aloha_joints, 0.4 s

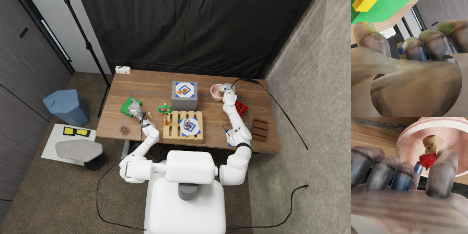R joints -7 -28 -48 -52 -32 -25 18, 788 -303 96, 17 20 -97, -77 64 0, 34, tips -48 -148 219, -51 -203 220, -19 -163 136, 2 -167 131, 22 -172 125. L joints 48 26 35 -91 58 70 16, 597 402 115, 53 41 -74, 38 67 64, 57, tips -47 131 216, -50 209 218, -11 152 137, 10 155 132, 31 158 127. Camera -179 42 1379, 48 2 -88, 6 -100 1
[0.839, 0.460, 0.614, -1.582, 1.015, 1.222, 0.271, 0.59, -0.047, 0.131, 0.216, -0.050, 0.209, 0.218, -0.011, 0.152, 0.137, 0.010, 0.155, 0.132, 0.031, 0.158, 0.127, -0.123, -0.492, -0.837, -0.913, -0.552, -0.438, 0.315, 0.35, -0.048, -0.148, 0.219, -0.051, -0.203, 0.220, -0.019, -0.163, 0.136, 0.002, -0.167, 0.131, 0.022, -0.172, 0.125]

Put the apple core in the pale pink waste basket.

[0.839, 0.460, 0.614, -1.582, 1.015, 1.222, 0.271, 0.60, -0.047, 0.131, 0.216, -0.050, 0.209, 0.218, -0.011, 0.152, 0.137, 0.010, 0.155, 0.132, 0.031, 0.158, 0.127, -0.119, -0.467, -0.843, -0.848, -0.548, -0.407, 0.280, 0.00, -0.048, -0.148, 0.219, -0.051, -0.203, 0.220, -0.019, -0.163, 0.136, 0.002, -0.167, 0.131, 0.022, -0.172, 0.125]
